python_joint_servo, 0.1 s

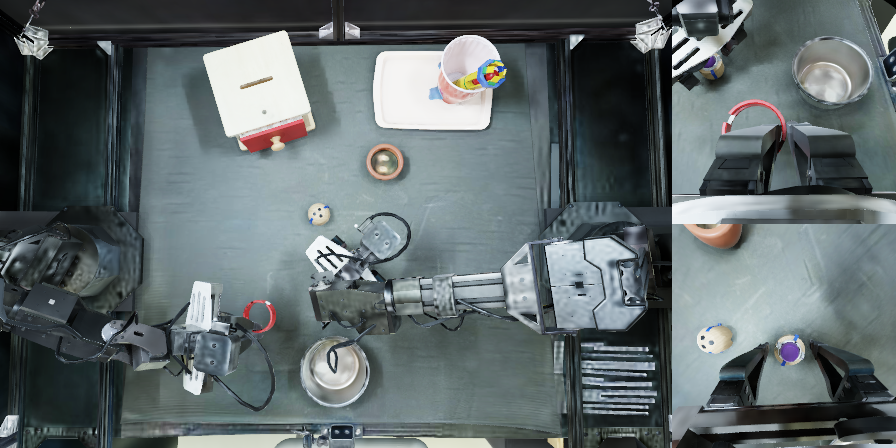R joints 6 35 -9 -14 81 144, -1 -34 21, 28 -25 -93, -68 -73 0, 61. L joints -28 -20 49 43 23 -57, -111 129 146, -7 -71 -70, -100 9 1, 3. Camera 3 -6 849, 8 1 -100, 0 -100 -1
right.servo_j([0.105, 0.615, -0.158, -0.242, 1.407, 2.521])
right.gripper.move(0.061)
left.servo_j([-0.481, -0.357, 0.851, 0.755, 0.397, -0.999])
left.gripper.move(0.003)

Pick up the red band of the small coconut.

right.servo_j([0.109, 0.589, -0.194, -0.240, 1.462, 2.509])
right.gripper.move(0.063)
left.gripper.move(0.000)
